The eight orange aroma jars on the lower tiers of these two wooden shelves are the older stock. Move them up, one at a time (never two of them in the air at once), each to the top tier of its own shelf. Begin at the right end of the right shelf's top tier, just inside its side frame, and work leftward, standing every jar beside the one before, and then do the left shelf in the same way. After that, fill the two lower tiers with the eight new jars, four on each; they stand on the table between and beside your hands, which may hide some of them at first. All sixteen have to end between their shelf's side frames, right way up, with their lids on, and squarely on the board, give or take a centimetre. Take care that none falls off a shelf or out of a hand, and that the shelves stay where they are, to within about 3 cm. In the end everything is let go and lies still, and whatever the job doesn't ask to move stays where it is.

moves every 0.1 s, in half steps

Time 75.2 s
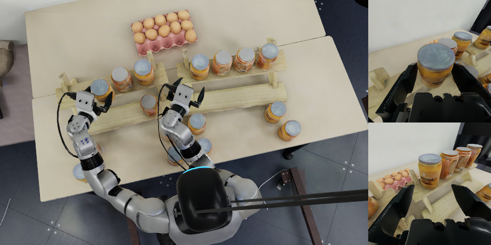C576 R508768350541526588591501458075e516775282 L434765344531532590595498468064e440762268

L472516537495474503490
L474514540497474504490
L479514535497482505490
L488514530495490505490
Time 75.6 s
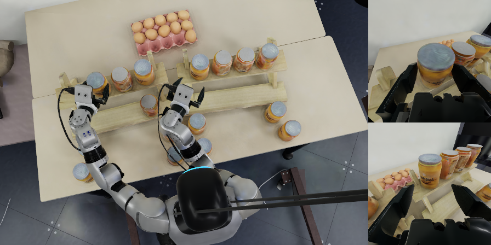C576 R508768350541526588591501458075e516775282 L430766349520532593598498480064e443761272

L493512525497494504490
L494512519497496504490
L498518510497498505490
L501518506497500505490
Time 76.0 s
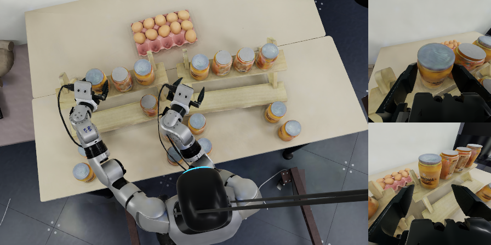C576 R508768350541526588591501458075e516775282 L429767353517532593598498483064e444759275

L504518503
L502520502
L502516500497500504514
L502506500499500504512
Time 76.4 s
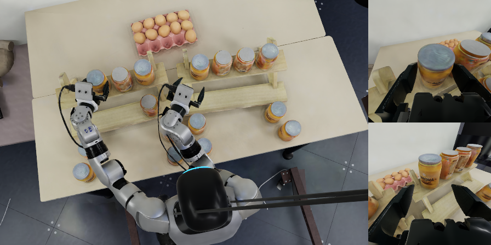C576 R508768350541526588591501458075e516775282 L429768353517532593598498482069e445760275

L502504500499500504509
L500512498
L500516498493500503500
L500516498493500503500
L500516498493500503500
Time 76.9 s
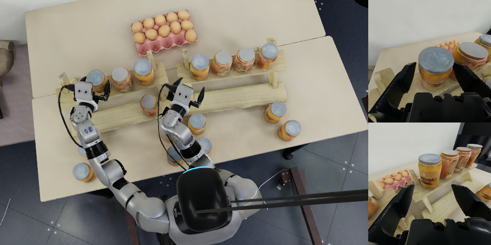C576 R508768350541526588591501458075e516775282 L429768353517531594598499482074e445760275

L500514498493500503500
L500512498
L500510498
L500506500
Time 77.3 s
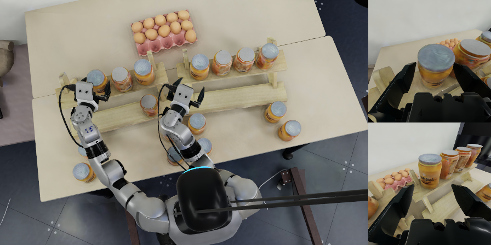C576 R508768350541526588591501458075e516775282 L429769353517533593598500483074e445760275

hold
hold
hold
hold
L496496471
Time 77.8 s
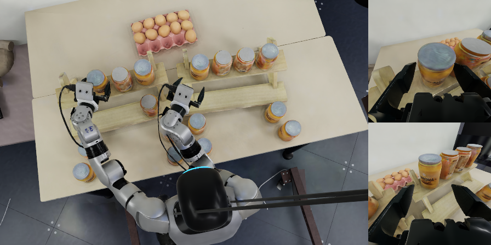C576 R508768350541526588591501458075e516775282 L429769353516534593598500483074e445760275

L491492441
L491484423
L500474449507502497500
L527488465507502497508
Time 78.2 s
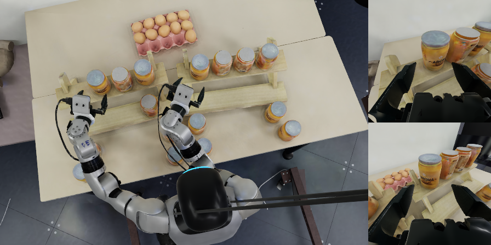C576 R508768350541526588591501458075e516775282 L427770341516536592598501483076e440766265

L551506467505502497508
L562516464
L566512466507518497500
L566514468507532497500
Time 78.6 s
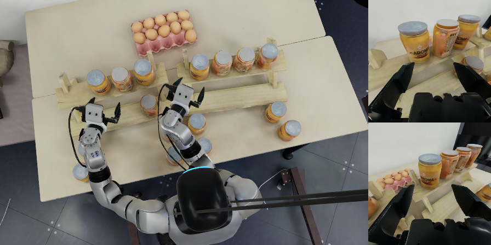C576 R508768350541526588591501458075e516775282 L438774336522535591597500476081e441774259

L567518469509540498500
L569518469509544496500
L569518473509542496500
L562518478507538495500
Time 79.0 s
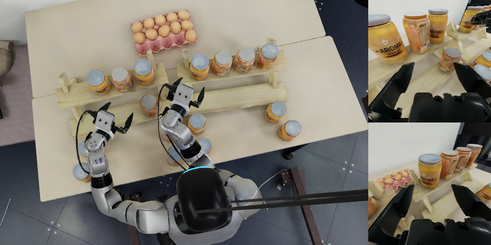C576 R508768350541526588591501458075e516775282 L450778331545530584588501453081e442777254

L551514482505530497500
L541512490503522496500
L533510496501514496500
L527510499501510496500
